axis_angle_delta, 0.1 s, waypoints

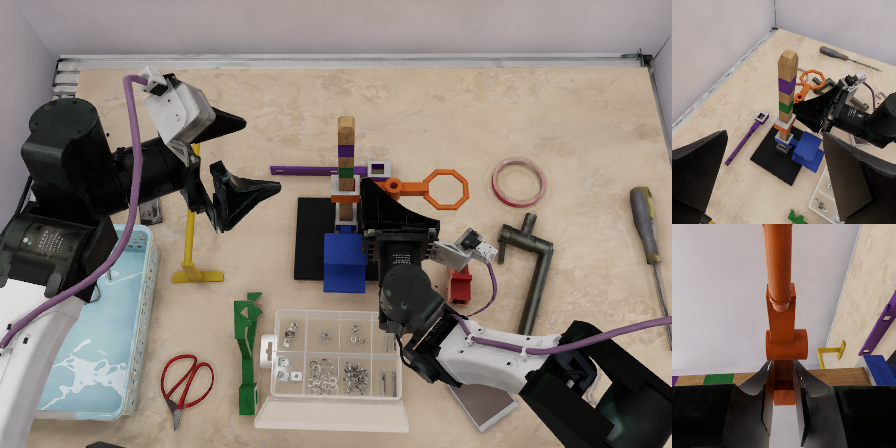R 383 -38 199, 100 -3 -1, -1 0 -100, 16. L 343 107 381, 48 -86 -17, -87 -49 -1, 88. Camera -7 1 983, 40 2 -92, 0 -100 -2

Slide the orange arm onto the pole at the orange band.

right position: 0.0 0.0 0.4; rotation: 0.50 -0.84 -0.20 0.9; gripper: 3.4
left position: -0.1 0.0 0.0; rotation: 0.55 0.75 -0.36 0.5; gripper: 8.9
